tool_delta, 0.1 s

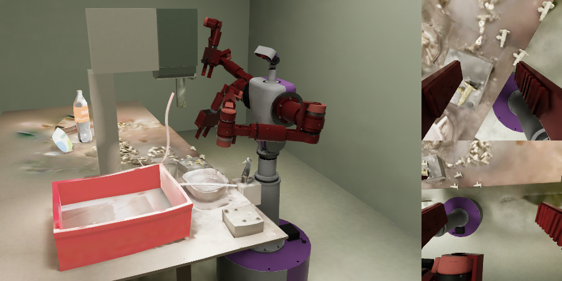R -27 403 2268, -27 95 -13, -35 3 93, 92. L -52 669 1913, -41 90 17, 61 13 78, 55. Camera 838, 0 34 94, 100 0 0

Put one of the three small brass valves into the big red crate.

R500500500500500500500 L521519554491499505499
